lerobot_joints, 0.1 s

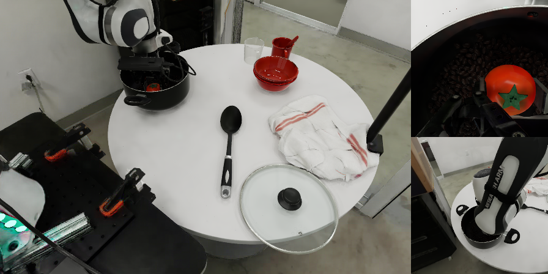R joints 23 53 -3 -112 2 163 -11, 527 195 48, 1 -1 -100, -51 86 -1, 55. Camera 72 -403 628, 51 41 -76, 61 -79 -2
{"j1.pos": 23.2, "j2.pos": 53.3, "j3.pos": -2.5, "j4.pos": -111.9, "j5.pos": 2.1, "j6.pos": 163.1, "j7.pos": -10.8, "grip.pos": 62}

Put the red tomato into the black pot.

{"j1.pos": 22.8, "j2.pos": 53.3, "j3.pos": -2.2, "j4.pos": -111.8, "j5.pos": 2.2, "j6.pos": 162.6, "j7.pos": -11.3, "grip.pos": 16}
